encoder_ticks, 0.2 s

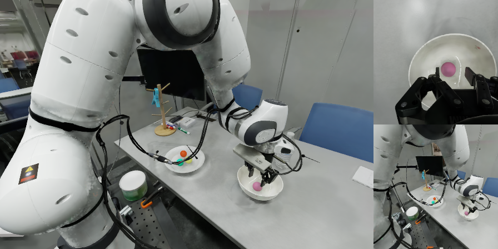R joints -2 34 -4 -119 5 152 -7, 567 -63 76, -3 1 -100, 4 100 1, 57. Camera 92 -326 625, 44 75 -49, 84 -54 -6
2026,2436,1999,689,2101,3776,1972,57

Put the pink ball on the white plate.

2021,2489,2005,715,2102,3822,1966,57
